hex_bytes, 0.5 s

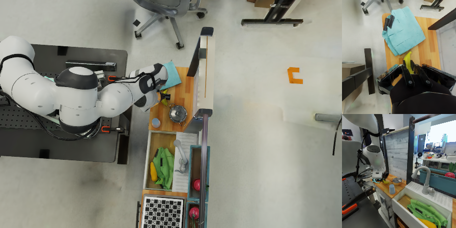R -43 1291 402, 27 90 33, 96 -23 -16, 23. Camera 1318, 0 98 22, 100 0 0

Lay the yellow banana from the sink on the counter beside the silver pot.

7FF805804800800800FFF
